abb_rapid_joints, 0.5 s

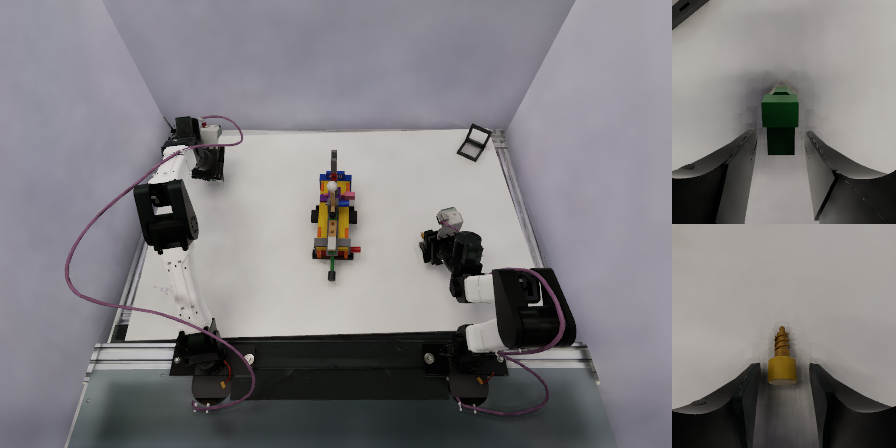R joints 2 81 11 43 -13 -7, 315 -261 23, 86 25 -44, 28 -96 0, 41. L joints 9 135 112 -36 7 13, 544 383 36, 53 -4 -85, -9 -100 -1, 41. Camera -184 -1 961, 51 1 -86, 0 -100 -1
T_ROB_R: MoveAbsJ [2.1,81.2,10.9,42.8,-13.2,-7.0], vmax, fine, tool0;
T_ROB_R: g_MoveTo 41.3;
T_ROB_L: MoveAbsJ [9.1,134.8,111.5,-36.0,7.5,12.6], vmax, fine, tool0;
T_ROB_L: g_MoveTo 41.5;

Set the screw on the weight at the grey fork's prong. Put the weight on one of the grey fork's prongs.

T_ROB_R: MoveAbsJ [3.1,81.4,10.5,43.6,-12.3,-6.4], vmax, fine, tool0;
T_ROB_R: g_MoveTo 0.0;
T_ROB_L: MoveAbsJ [9.1,134.7,111.2,-35.8,7.8,12.6], vmax, fine, tool0;
T_ROB_L: g_MoveTo 0.0;
